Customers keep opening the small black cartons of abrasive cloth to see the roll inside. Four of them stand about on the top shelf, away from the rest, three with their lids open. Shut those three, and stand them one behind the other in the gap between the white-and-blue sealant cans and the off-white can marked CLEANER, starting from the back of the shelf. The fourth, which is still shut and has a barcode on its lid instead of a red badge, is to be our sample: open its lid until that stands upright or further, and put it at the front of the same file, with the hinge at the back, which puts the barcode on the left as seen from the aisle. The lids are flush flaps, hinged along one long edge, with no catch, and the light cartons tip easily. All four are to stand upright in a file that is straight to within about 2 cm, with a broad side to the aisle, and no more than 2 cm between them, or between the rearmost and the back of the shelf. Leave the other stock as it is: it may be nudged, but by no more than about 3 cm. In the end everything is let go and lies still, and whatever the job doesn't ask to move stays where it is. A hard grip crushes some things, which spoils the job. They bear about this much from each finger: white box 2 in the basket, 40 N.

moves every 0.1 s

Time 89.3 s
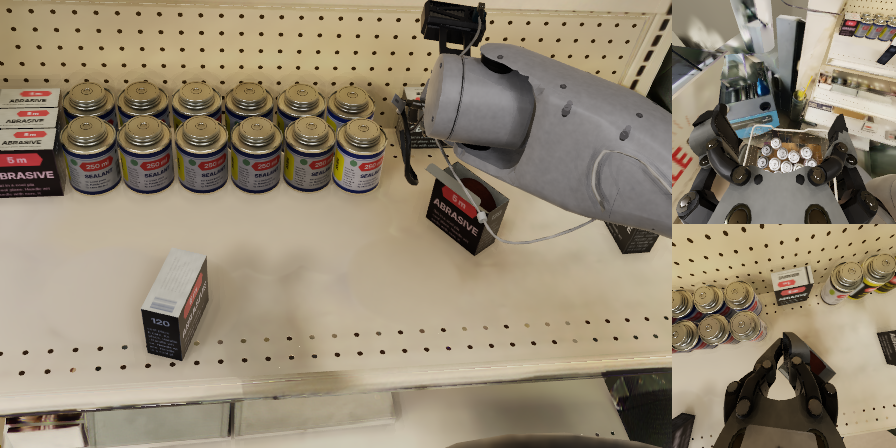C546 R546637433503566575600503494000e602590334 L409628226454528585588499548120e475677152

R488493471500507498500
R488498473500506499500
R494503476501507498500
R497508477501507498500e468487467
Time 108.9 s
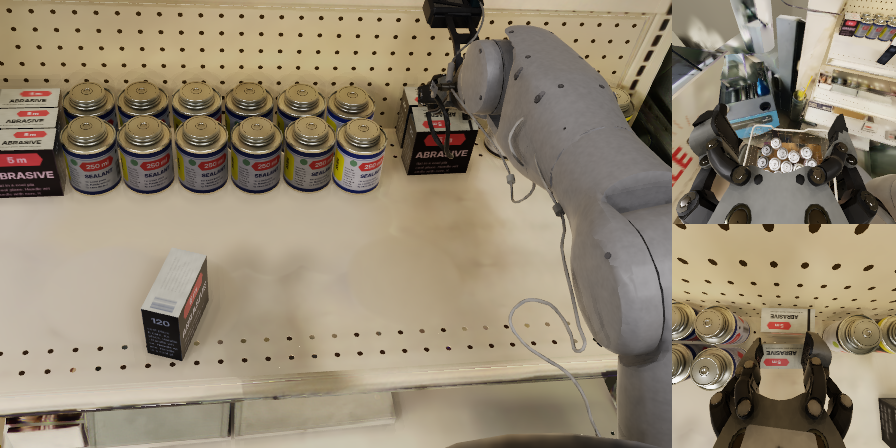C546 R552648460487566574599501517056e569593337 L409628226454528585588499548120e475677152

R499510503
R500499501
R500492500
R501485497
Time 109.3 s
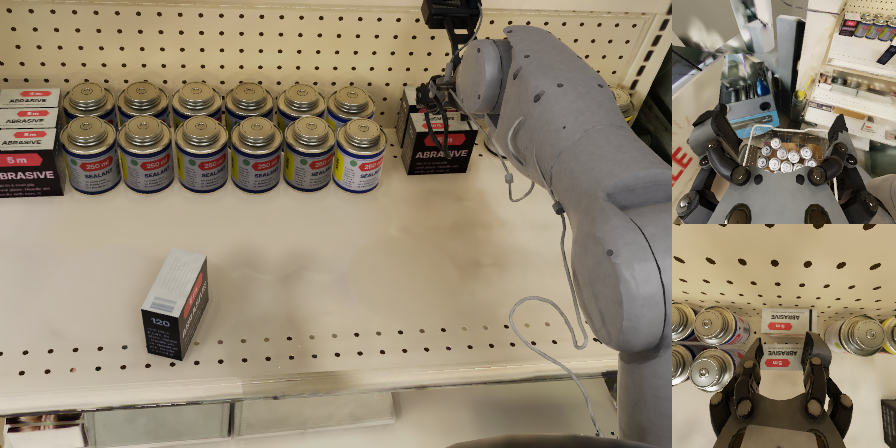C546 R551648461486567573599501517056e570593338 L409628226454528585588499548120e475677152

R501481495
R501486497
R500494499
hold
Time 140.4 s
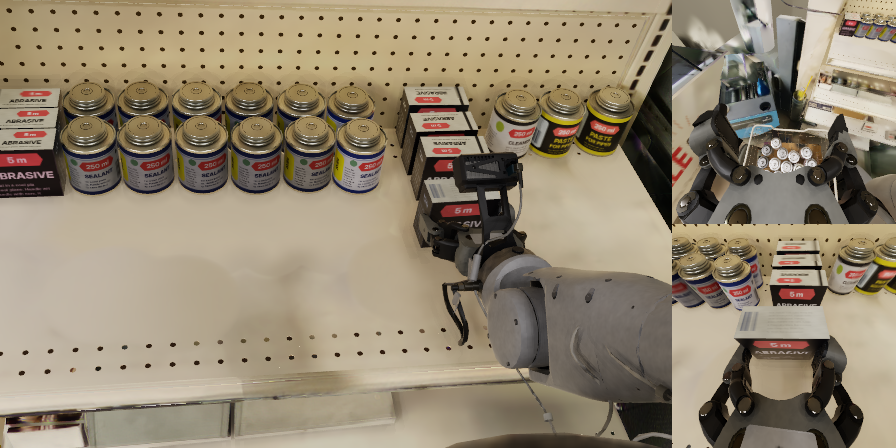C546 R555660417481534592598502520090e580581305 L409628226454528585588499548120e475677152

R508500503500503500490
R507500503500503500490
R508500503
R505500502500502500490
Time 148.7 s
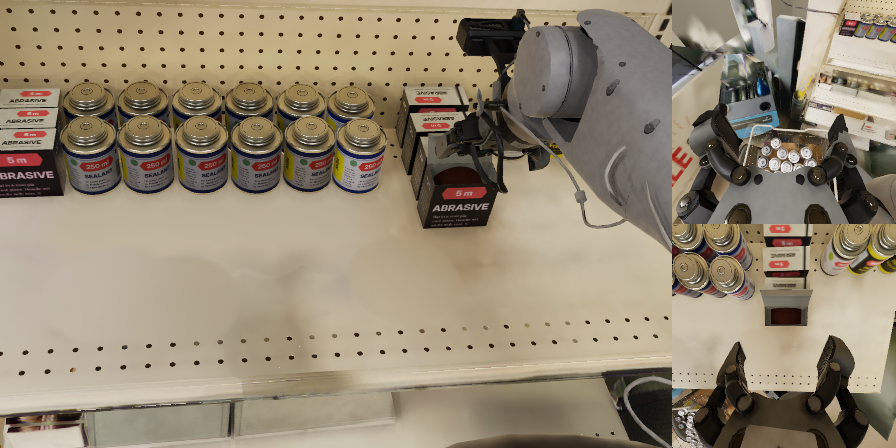C546 R557634418490582557599501515111e582581308 L409628226454528585588499548120e475677152

R503477482508501501513
R501491493503501500500
hold
hold
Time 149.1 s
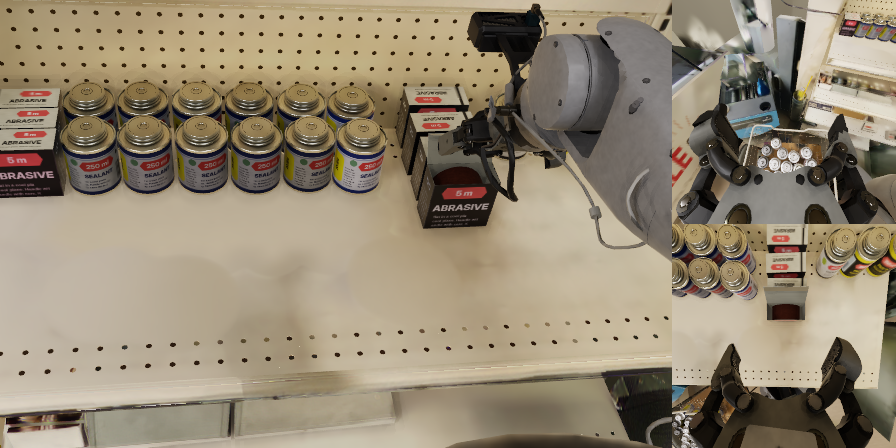C546 R558630415490579561599501515118e583581301 L409628226454528585588499548120e475677152

hold
hold
hold
hold
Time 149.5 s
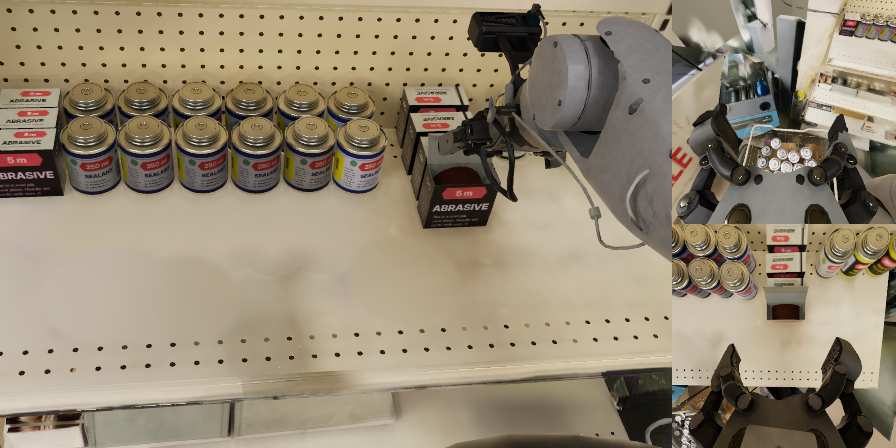C546 R558630415490579561599501514118e583581301 L409628226454528585588499548120e475677152

hold
hold
hold
hold
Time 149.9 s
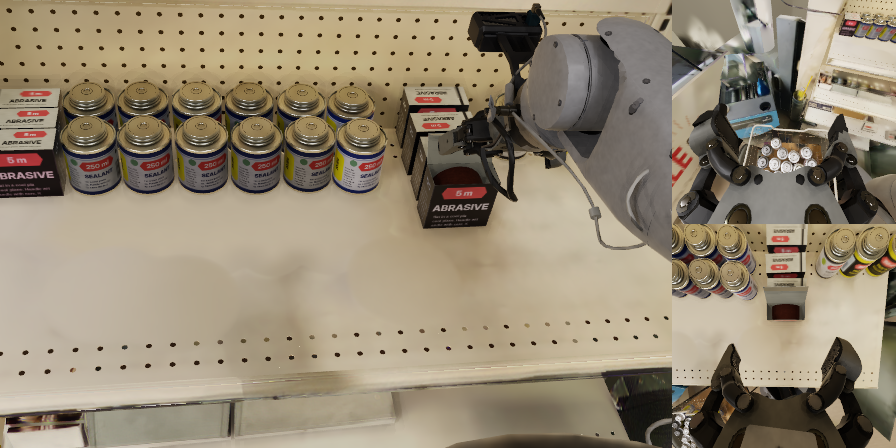C546 R558630415490579561599501514118e583581300 L409628226454528585588499548120e475677152

hold
hold
hold
hold
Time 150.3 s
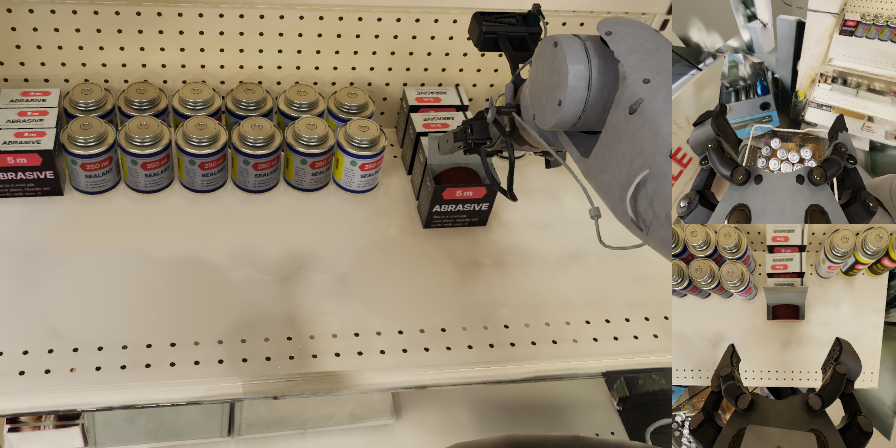C546 R558630415490579561599501514118e583581300 L409628226454528585588499548120e475677152

done
